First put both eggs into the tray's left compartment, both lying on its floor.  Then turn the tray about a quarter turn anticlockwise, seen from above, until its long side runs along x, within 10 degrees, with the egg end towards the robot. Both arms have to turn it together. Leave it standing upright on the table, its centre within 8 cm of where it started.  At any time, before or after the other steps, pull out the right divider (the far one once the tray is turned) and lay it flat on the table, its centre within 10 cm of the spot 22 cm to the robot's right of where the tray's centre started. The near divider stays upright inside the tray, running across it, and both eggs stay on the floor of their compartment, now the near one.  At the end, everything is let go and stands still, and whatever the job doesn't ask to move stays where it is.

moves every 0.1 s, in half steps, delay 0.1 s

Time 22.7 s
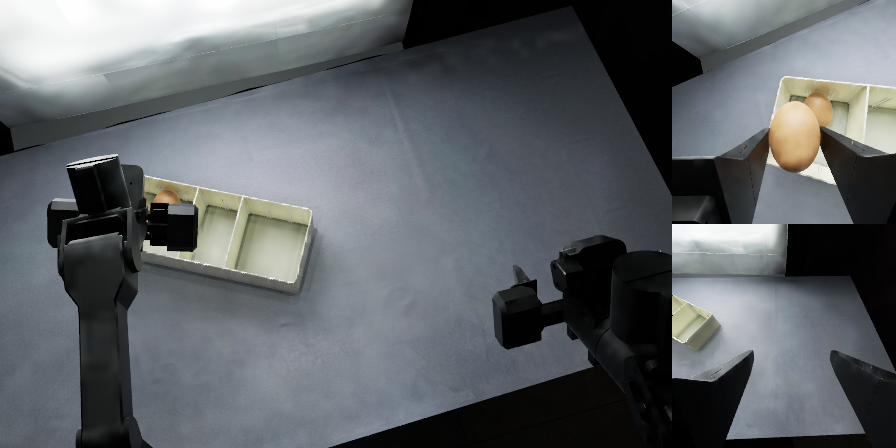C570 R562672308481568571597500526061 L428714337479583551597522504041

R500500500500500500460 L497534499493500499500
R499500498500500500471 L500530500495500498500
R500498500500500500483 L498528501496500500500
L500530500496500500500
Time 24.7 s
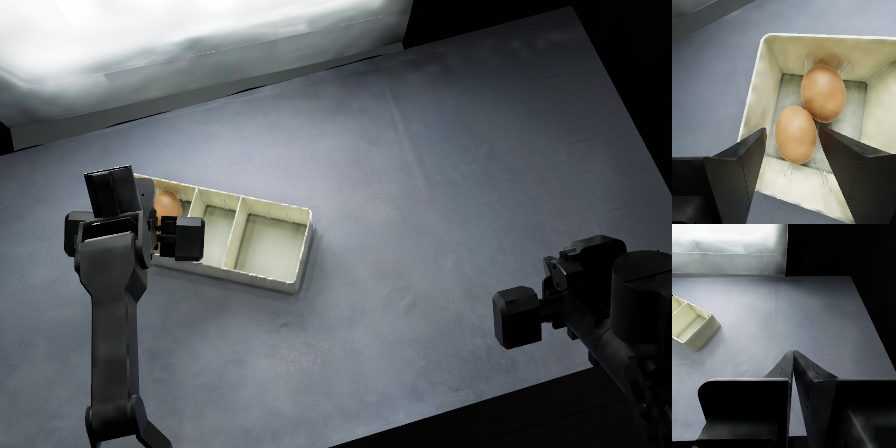C570 R562672308481568571597500526000 L428728336480588544598521503048

L500480500
L502484499503500501500
L502486499
L500486500503500501500
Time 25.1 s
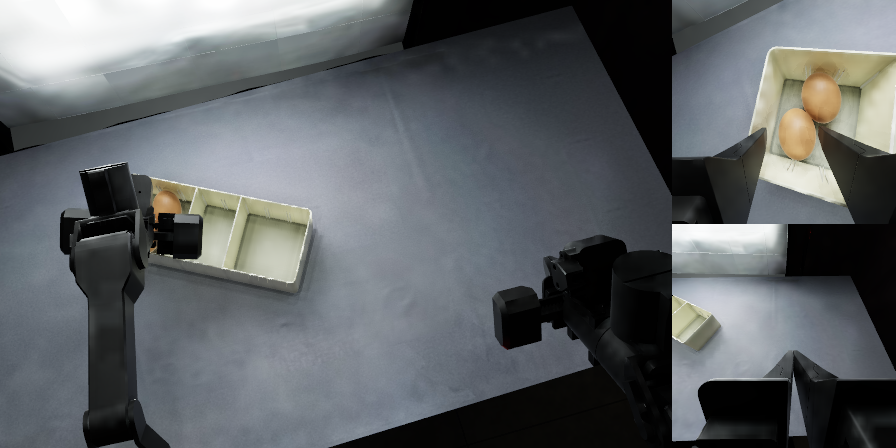C570 R562672308481568571597500526000 L428725336480587545598521503047

L500488500
L500488500502500499500
L500488500
L502490499503500501500
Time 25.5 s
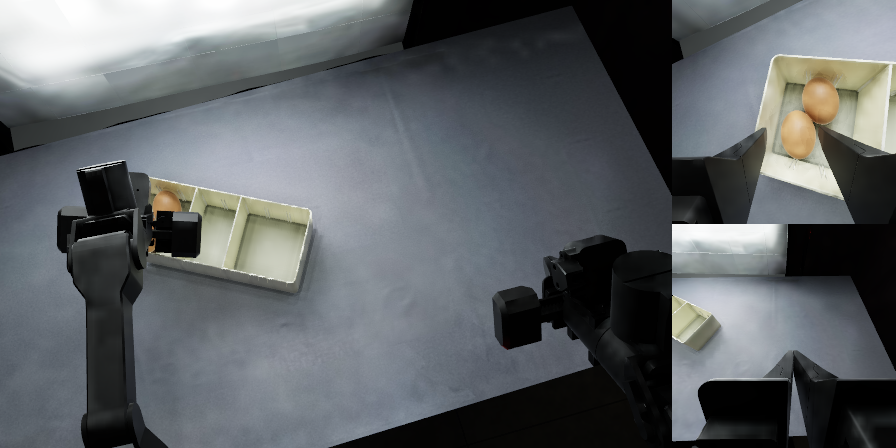C570 R562672308481568571597500526000 L428722336480586547598521503047

L500490500
L500492500
L500494500
L500498500502500499500
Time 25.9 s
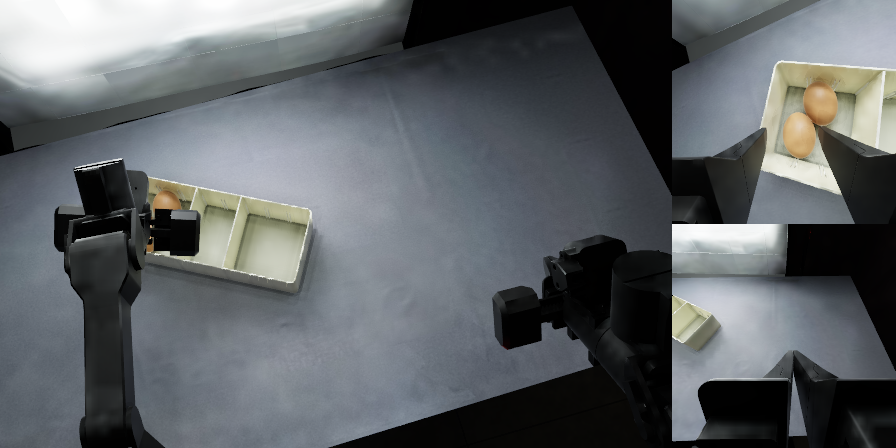C570 R562672308481568571597500526000 L428720336479585548598522503047

L499496498
L502490499
L500488500
L503490501503500501500
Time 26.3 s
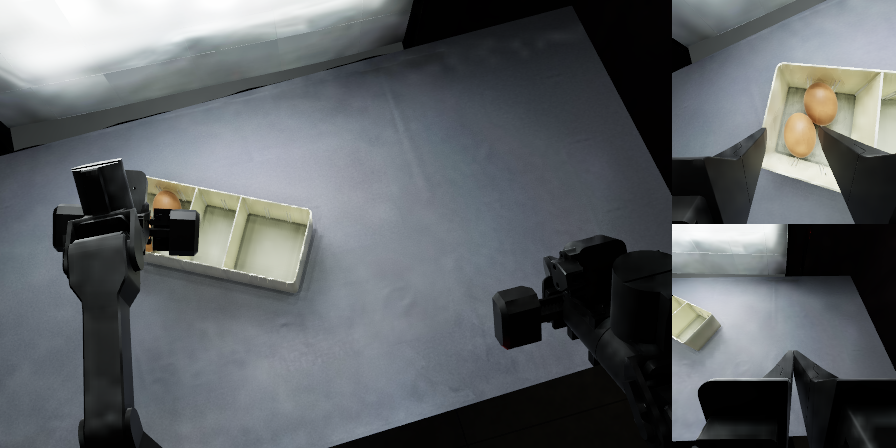C570 R562672308481568571597500526000 L428719336479585548598522504047

L500492500
L499494498
L500494500
hold
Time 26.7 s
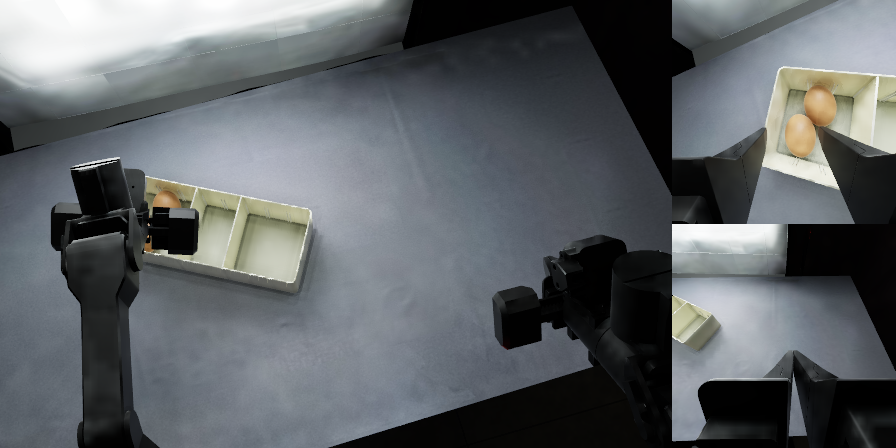C570 R562672308481568571597500526000 L428717336479585549598522504047

hold
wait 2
R531500507500510500500
R601500519500532500500
R654502521500548500500
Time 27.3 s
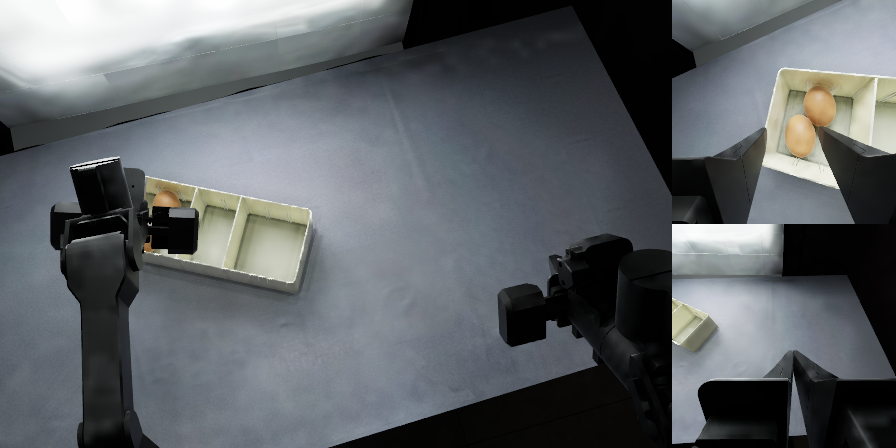C570 R563672308482568571597500524000 L428717337479584549598522504047

R634500510500542500500
R565502501500520500500
R515502500
hold
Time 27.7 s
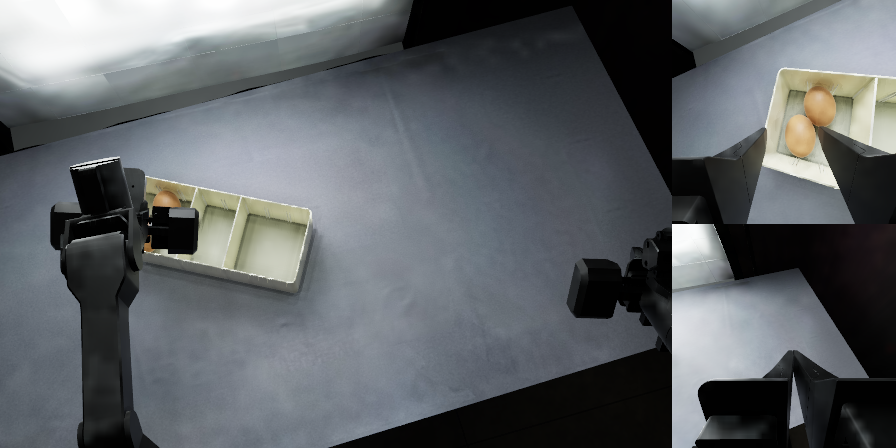C570 R587672311501568574600500498000 L428717337479584549598522504047

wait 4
L544498502501510491500
L643496500501528476500
L723494486499544461500
L699492479499538466500
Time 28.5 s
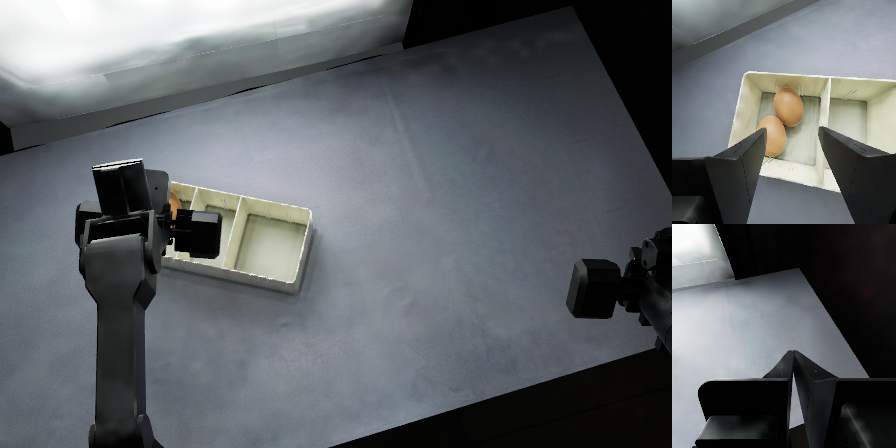C570 R587672311501568574600500498000 L437717336488586550599516497047

L593494484499518483500
L513500495
L494500500
hold
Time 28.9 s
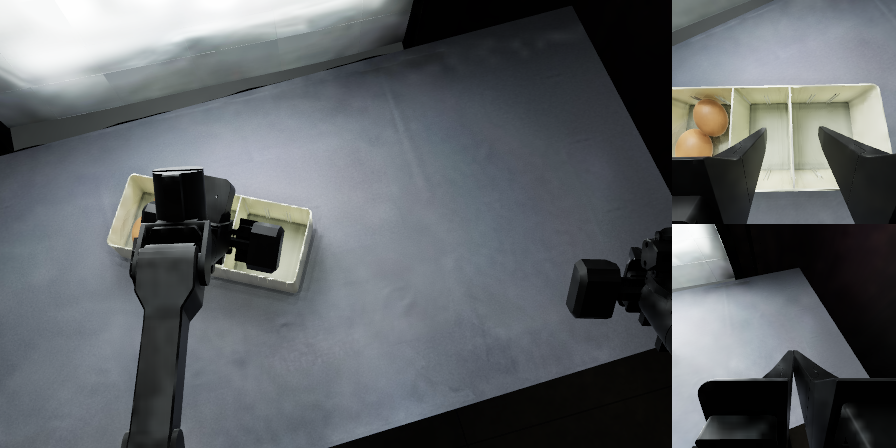C570 R587672311501568574600500498000 L463716333510586550598500481047

hold
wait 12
L500510500500500500494
L500522500500500500494
L501528502500500500488
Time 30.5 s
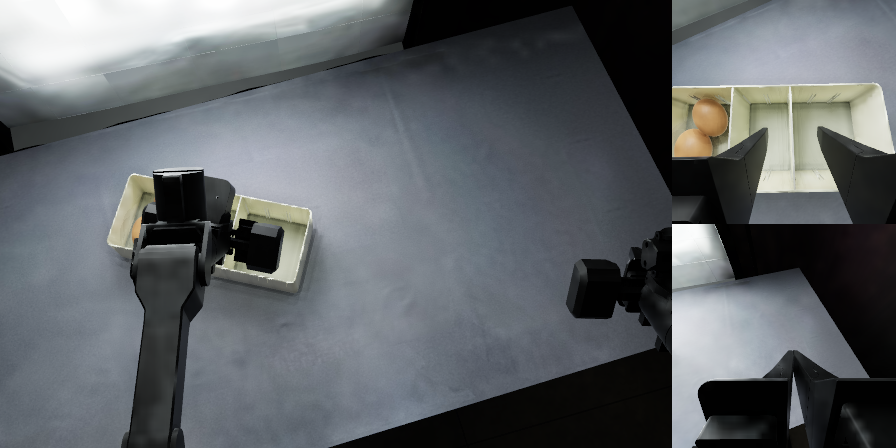C570 R587672311501568574600500498000 L463717333510586550598500481040

L501528502499500498488
L503528501500500500488
L502528499
L500524500500500500495
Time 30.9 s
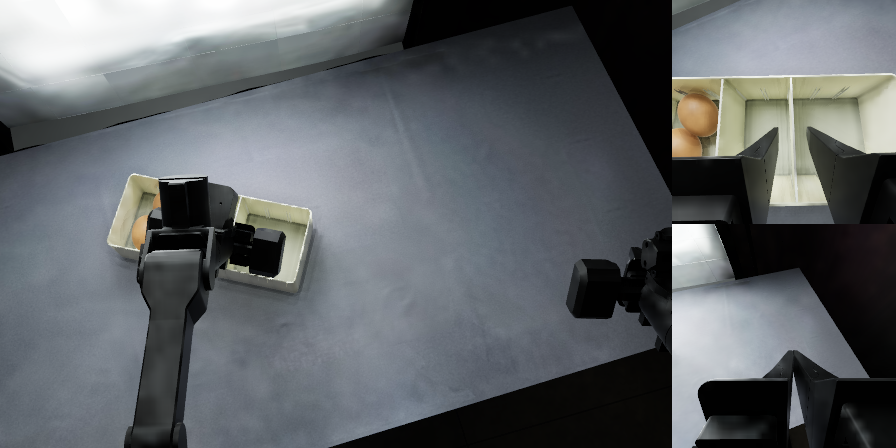C570 R587672311501568574600500498000 L463723333510586550598500480026

L502518499500500500495
L500508500
L500510500
L500502500499500498488
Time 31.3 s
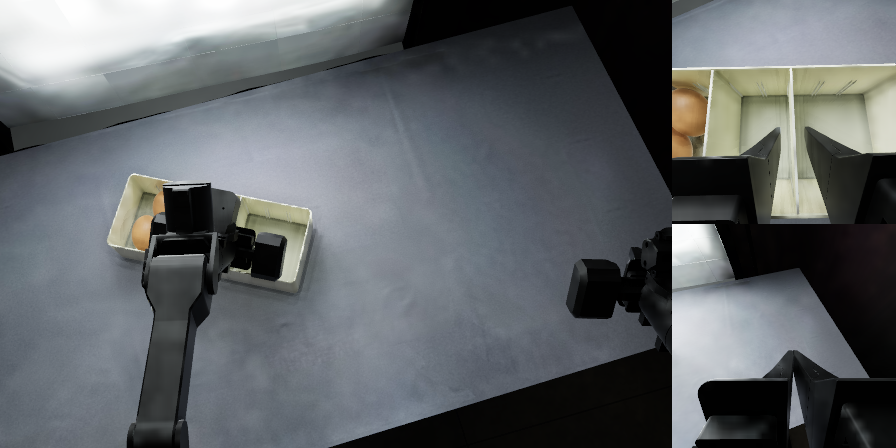C570 R587672311501568574600500498000 L463726333510586550598500480021

L500502500500500500494
L500500500500500500494
L502502499498500501495
L500498500500500500495
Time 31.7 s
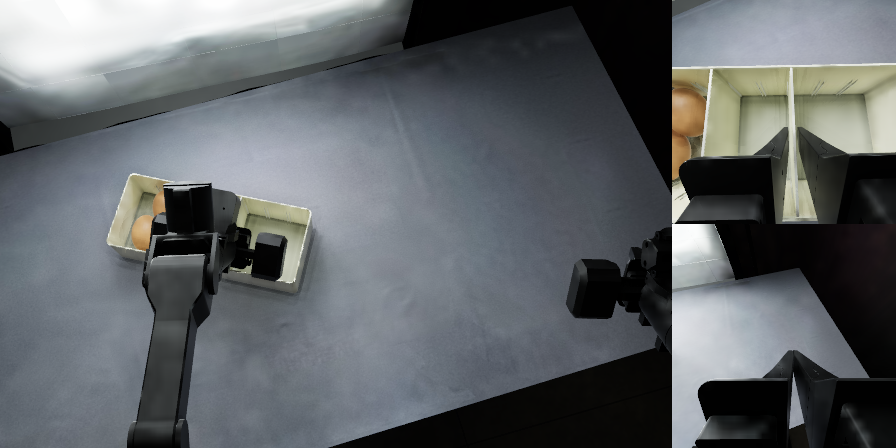C570 R587672311501568574600500498000 L463726333510586550598500481004

hold
hold
hold
L500488500
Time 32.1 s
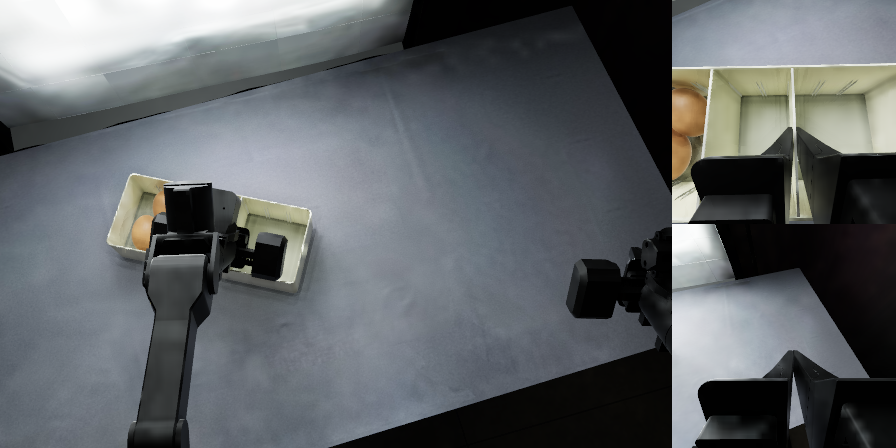C570 R587672311501568574600500498000 L463726333510586550598500481001

L500476500
L500480500
L500478500
L500476500
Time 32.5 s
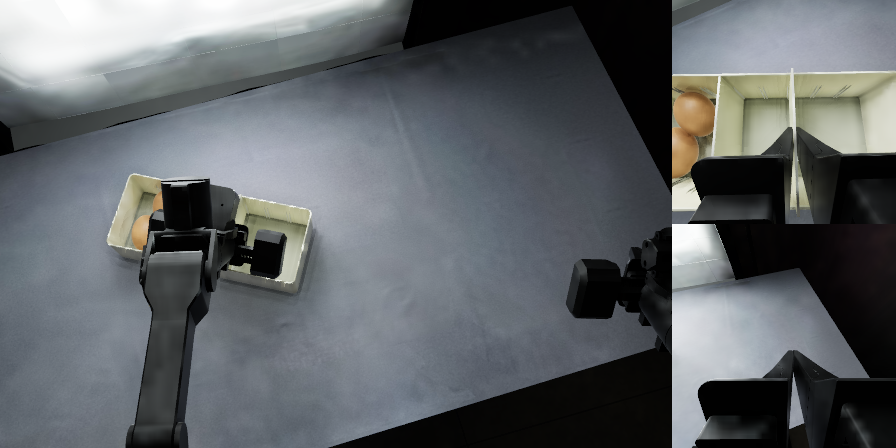C570 R587672311501568574600500498000 L463723333510586550598500481001

L501480502
L500480500
L500474500
L502480499
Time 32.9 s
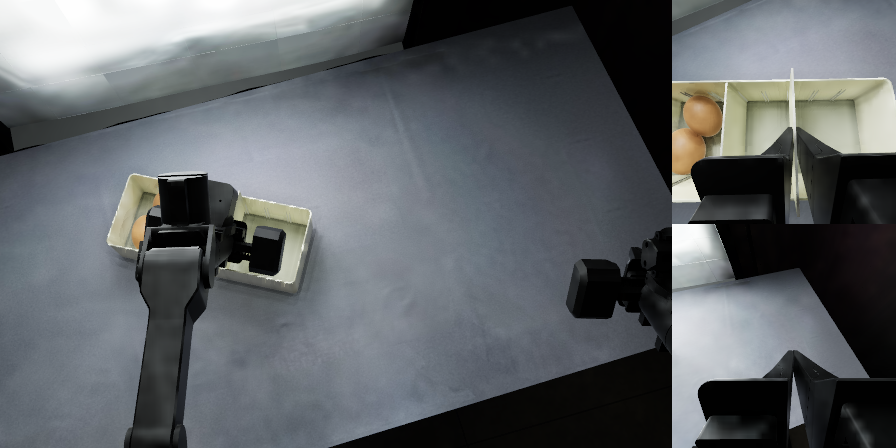C570 R587672311501568574600500498000 L463719333510586550598500481001

L500480500
L500474500
L500480500
L500482500
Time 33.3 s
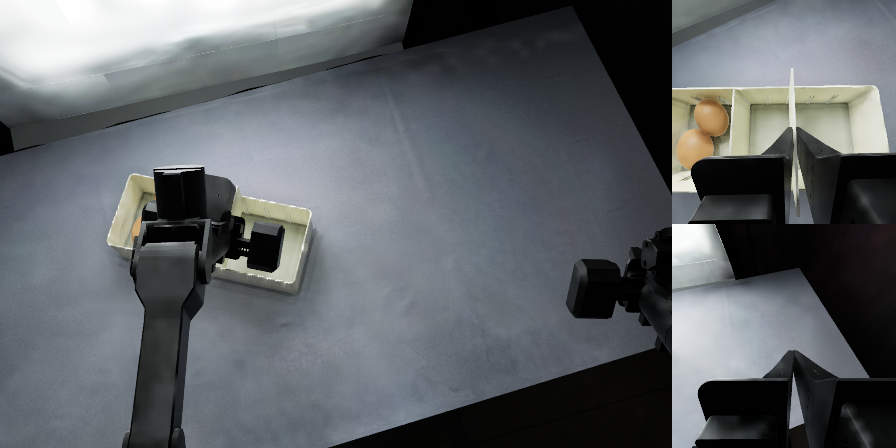C570 R587672311501568574600500498000 L463715333510586550598500481001

L499476498
L500480500
L500480500
L500474500
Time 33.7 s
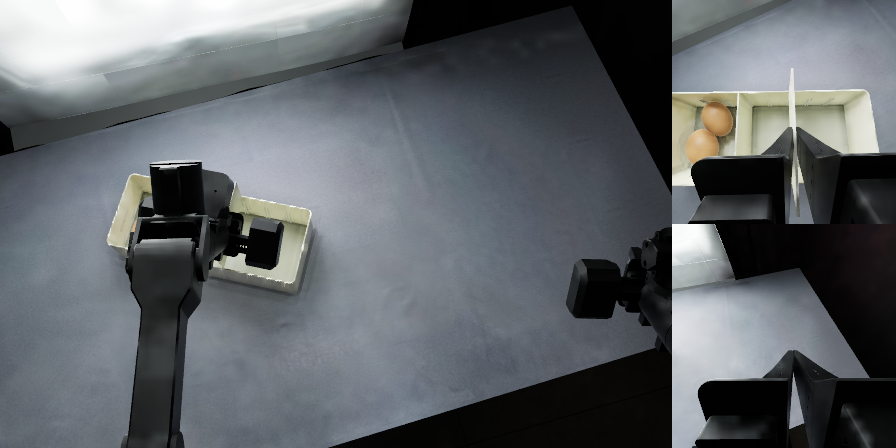C570 R587672311501568574600500498000 L463711333510586550598500481001

L498478501
L502482499
L500478500502502499500
L500472500504500500500
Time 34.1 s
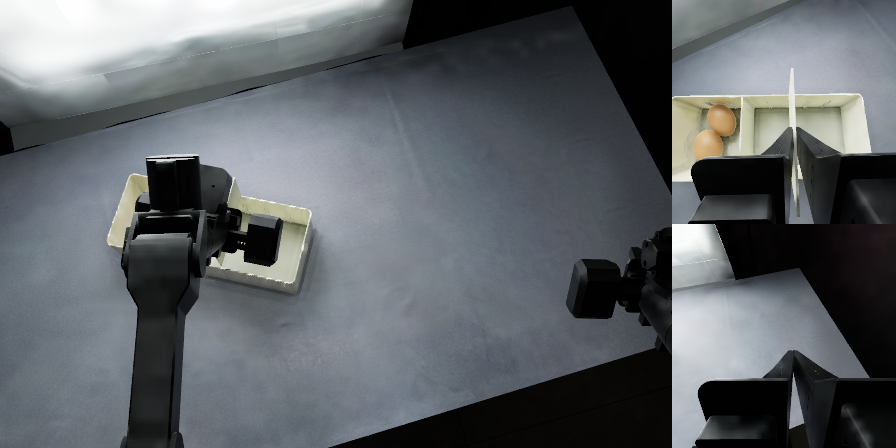C570 R587672311501568574600500498000 L463707333510586550598500481001

L500470500
L500484500
L500492500
hold
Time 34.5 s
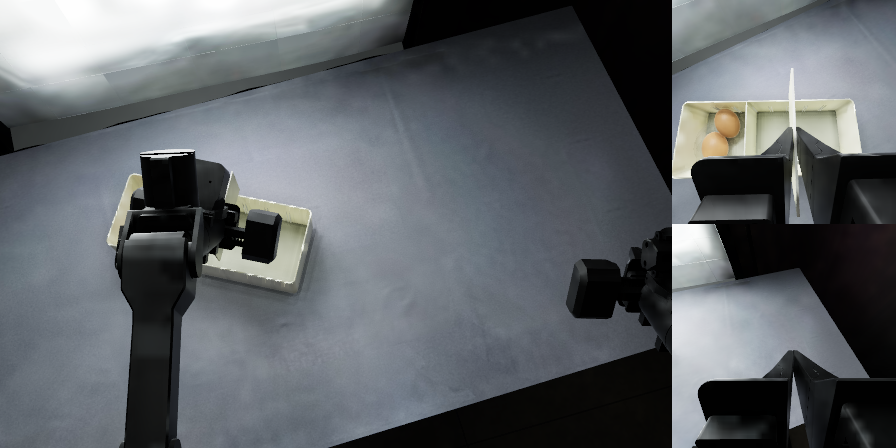C570 R587672311501568574600500498000 L463703333510585552598501480001

hold
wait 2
L514502507504506505500
L548506532514518523500
L597510558526532541500
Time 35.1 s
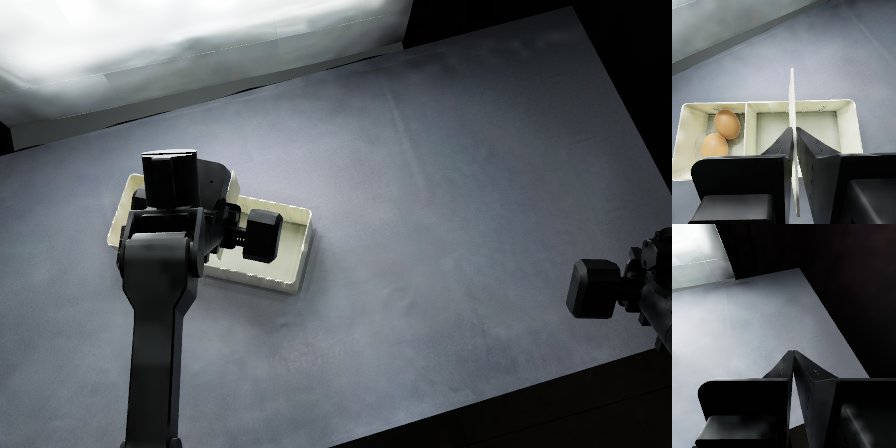C570 R587672311501568574600500498000 L465703335509584553598504478001

L644510571534540557500
L674504567540542561500
L688496548542538561500
L681490525539532553500
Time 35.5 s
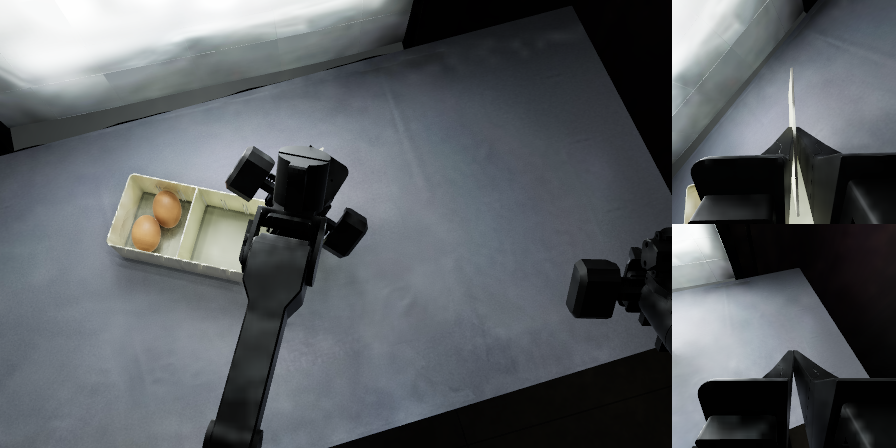C570 R587672311501568574600500498000 L494705347497570572579546459001

L651490505533524543500
L592494497521512526500
L533496497508502510500
hold
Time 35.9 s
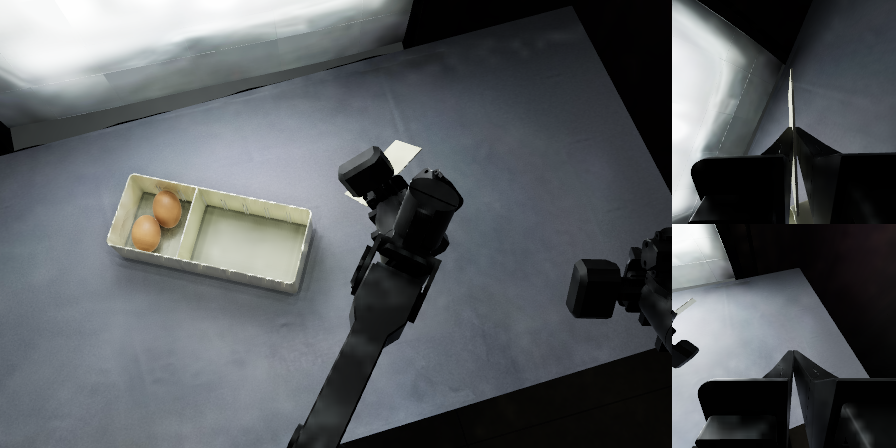C570 R587672311501568574600500498000 L520704348494553585557571459001

hold
hold
hold
hold
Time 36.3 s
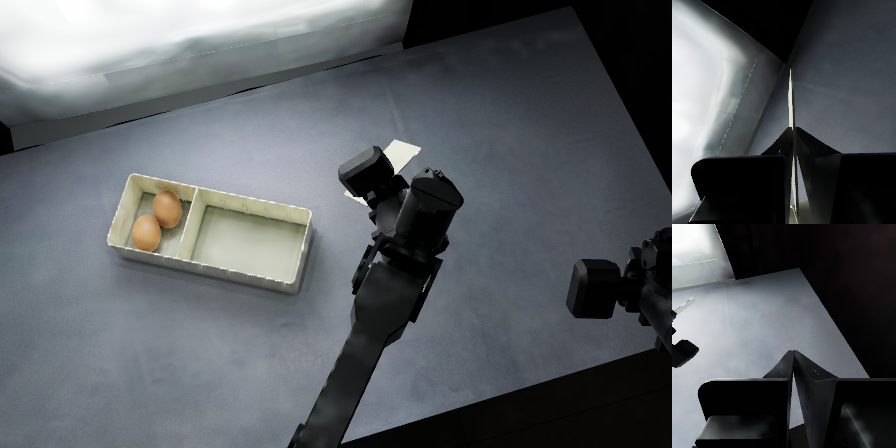C570 R587672311501568574600500498000 L520704348493553585557572460001

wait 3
L500512500
L503522501498500501500
L501530502496500502500
L498530501494500502500
L498532501
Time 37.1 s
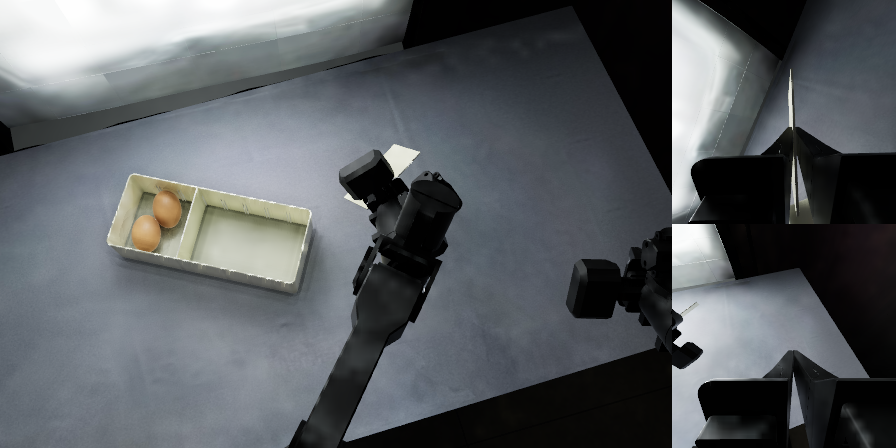C570 R587672311501568574600500498000 L520708349493554584557571459001

L500530500496500502500
L500532500
L500532500494500502500
L500532500
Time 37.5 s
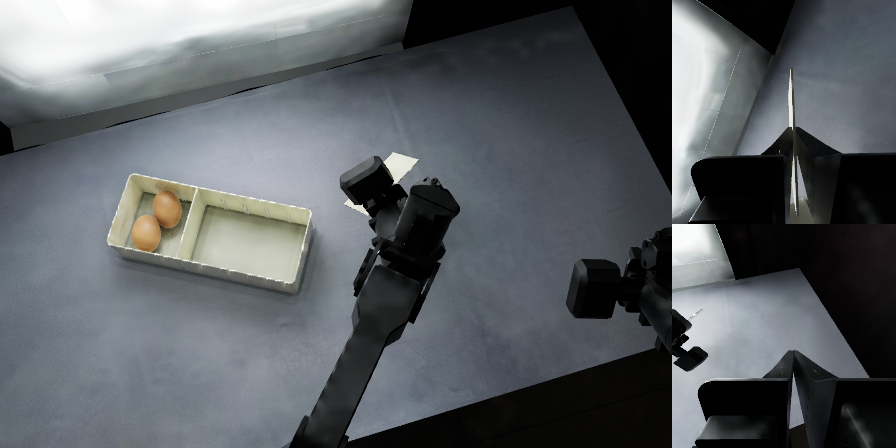C570 R587672311501568574600500498000 L520714348493556582556571456001

L500530500494500502500
L500532500
L500532500496500502500
L501532502496500502500
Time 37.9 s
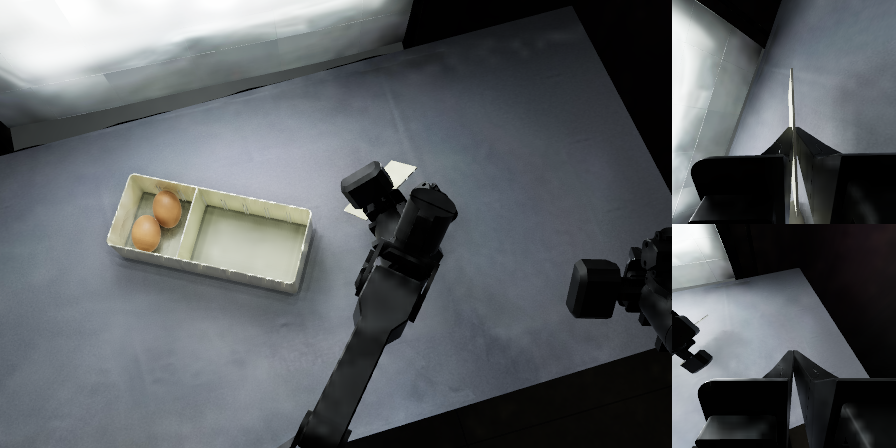C570 R587672311501568574600500498000 L520720348492559581555570454001

L500532500494500502500
L501528502
L500530500496500502500
L500524500
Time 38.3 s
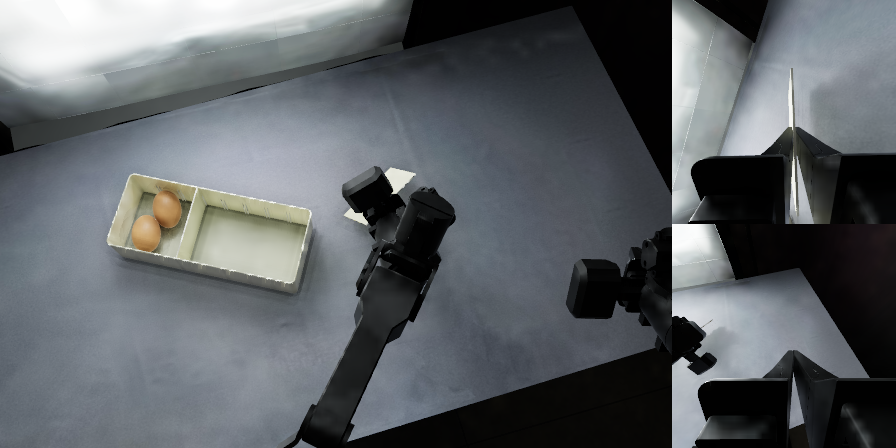C570 R587672311501568574600500498000 L520725348492561579554569452001

L498520501496500502500
L500514500
L500508500
L502506499498500501540
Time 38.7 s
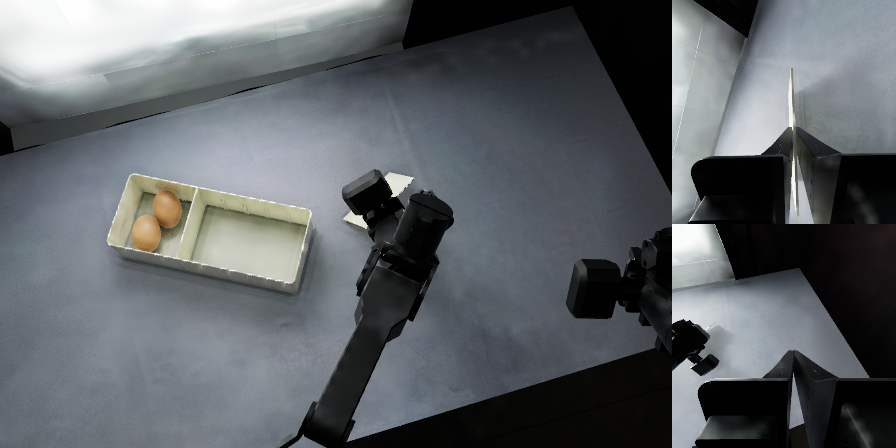C570 R587672311501568574600500498000 L520729348492562578553569451001

L500502500500500500540
L502500499500500500540
L501500497500500500540
L504500494500500500527
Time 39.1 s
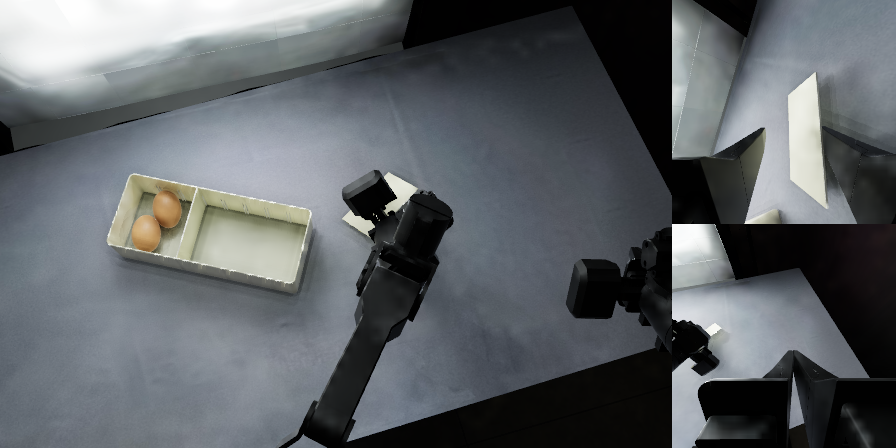C570 R587672311501568574600500498000 L520730348492562578553569451056

L508500493500498500514
L511500491
L511498489499500498500
L514502486
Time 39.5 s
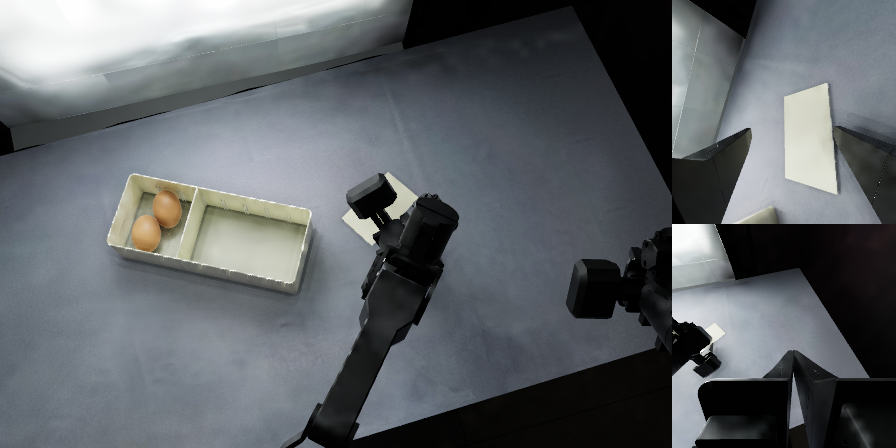C570 R587672311501568574600500498000 L522730347491562578554569451076

L516500487499502498500
L513490488
L503480490
L499472492
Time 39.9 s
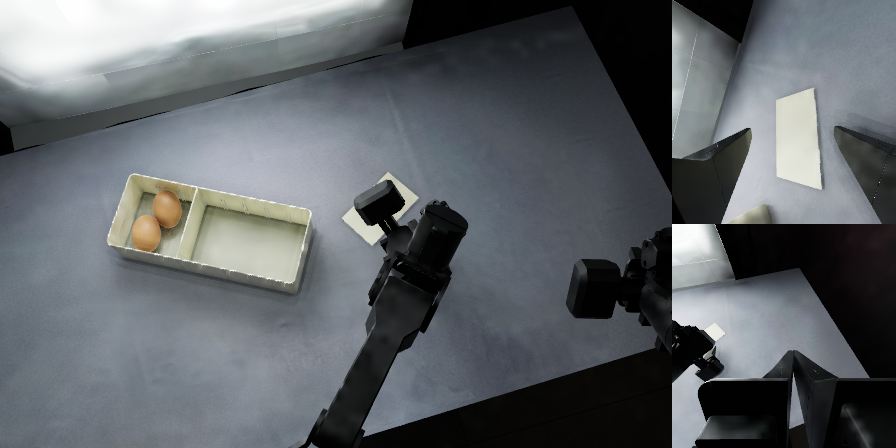C570 R587672311501568574600500498000 L525729344493563577554568450076

L503472492
L501476491
L501476491
L499472492
